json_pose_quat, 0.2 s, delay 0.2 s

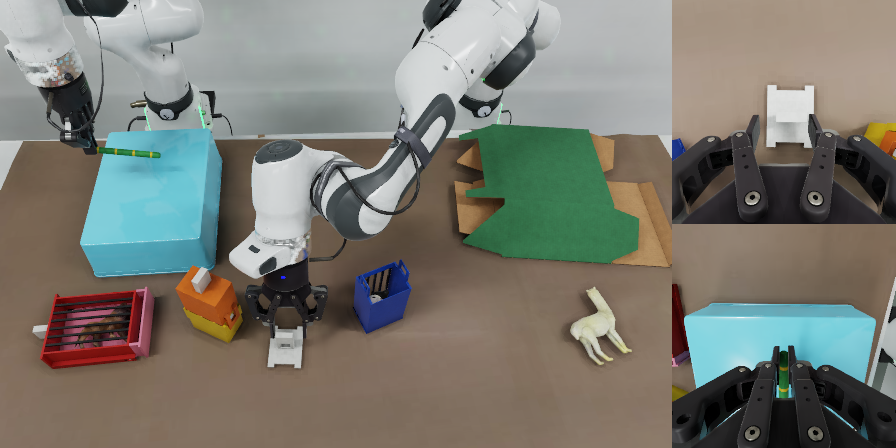R 360 -457 204, 1 -5 -100, -100 -6 0, 11. L 680 -84 54, 41 0 -91, -4 -100 -1, 54. Camera 1052 -30 889, -59 4 -81, 4 100 2
{"right": {"position": [0.360, -0.457, 0.204], "rotation": [0.017, 0.727, -0.686, 0.022], "gripper": 0.011}, "left": {"position": [0.680, -0.084, 0.054], "rotation": [0.003, -0.977, 0.023, -0.210], "gripper": 0.054}}

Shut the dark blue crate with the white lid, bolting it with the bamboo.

{"right": {"position": [0.360, -0.457, 0.203], "rotation": [0.017, 0.726, -0.687, 0.022], "gripper": 0.000}, "left": {"position": [0.687, -0.092, 0.049], "rotation": [-0.006, -0.976, 0.027, -0.218]}}
